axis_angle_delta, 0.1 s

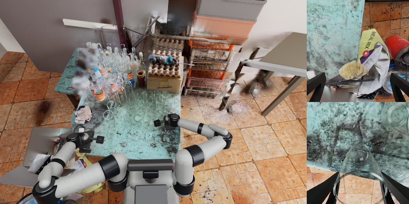R 384 -139 126, 0 1 -100, 99 12 0, 55. L 241 384 196, 1 -1 -100, -100 2 -1, 89. Camera -185 5 1291, 56 -3 -83, -4 -100 1

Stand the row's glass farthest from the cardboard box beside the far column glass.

right position: -0.2 -0.2 0.2; rotation: -0.56 0.55 -0.62 0.8; gripper: 5.1
left position: 0.0 0.0 0.0
